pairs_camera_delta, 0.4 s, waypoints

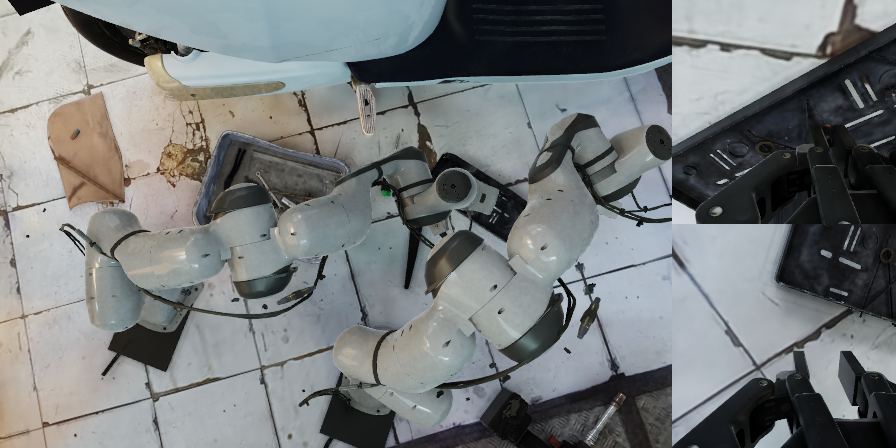R 537 -108 1217, -15 12 98, -95 -30 -11, 30. L 347 -80 1319, 32 -1 95, -39 -91 12, 14. Camera 1338, -3 -14 -99

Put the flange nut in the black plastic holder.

R: position x=+0 y=+0 z=+0 rotation rx=-0.1 ry=-0.1 rz=+0.0 grip=+1 | L: position x=+6 y=+0 z=+15 rotation rx=-1.5 ry=-0.3 rz=+0.1 grip=-14
